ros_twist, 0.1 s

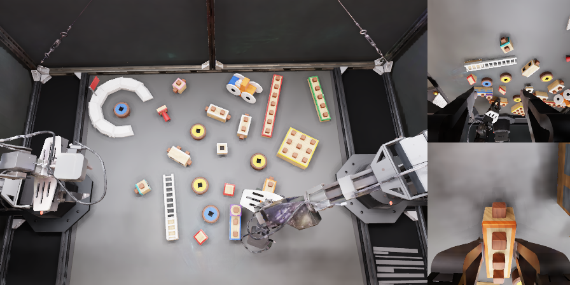R -22 -152 17, 25 -8 -97, 33 94 1, 31. L -4 290 242, -2 -44 -90, 100 -2 -1, 55. Camera -146 0 925, 31 0 -95, -3 -100 -1

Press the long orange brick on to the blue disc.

right_twist: {linear: {x: -0.006, y: 0.001, z: -0.001}, angular: {x: 0.00, y: 0.00, z: 0.00}}
right_gripper: {position: 0.000}
left_twist: {linear: {x: 0.004, y: -0.002, z: 0.000}, angular: {x: 0.00, y: 0.00, z: 0.00}}
left_gripper: {position: 0.056}
